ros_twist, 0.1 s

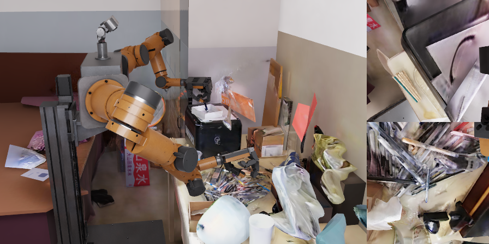R 583 -134 113, 33 -19 -92, -80 47 -38, 31, tips -97 -79 144, -91 -109 149, -66 -124 145, -37 -90 43, -19 -109 34. L 478 470 300, 11 -22 -97, 97 22 6, 0, tips -103 88 133, -85 95 131, -43 76 98, -37 90 42, -18 109 35. Camera 32 -1706 984, 13 93 -34, 99 -14 0

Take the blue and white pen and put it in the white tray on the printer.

right_twist: {linear: {x: 0.023, y: -0.032, z: -0.036}, angular: {x: 0.01, y: 0.15, z: -0.15}}
right_gripper: {position: 0.030}
right_thumb: {thumb_x: 0.000, thumb_y: 0.000, thumb_z: 0.000}
right_index: {index_x: 0.000, index_y: 0.000, index_z: 0.000}
right_middle: {middle_x: 0.000, middle_y: 0.000, middle_z: 0.000}
right_ring: {ring_x: 0.000, ring_y: 0.000, ring_z: 0.000}
right_little: {little_x: 0.000, little_y: 0.000, little_z: 0.000}
left_twist: {linear: {x: 0.000, y: 0.000, z: 0.000}, angular: {x: 0.00, y: 0.00, z: 0.00}}
left_gripper: {position: 0.000}
left_thumb: {thumb_x: 0.000, thumb_y: 0.000, thumb_z: 0.000}
left_index: {index_x: 0.000, index_y: 0.000, index_z: 0.000}
left_middle: {middle_x: 0.000, middle_y: 0.000, middle_z: 0.000}
left_ring: {ring_x: 0.000, ring_y: 0.000, ring_z: 0.000}
left_little: {little_x: 0.000, little_y: 0.000, little_z: 0.000}
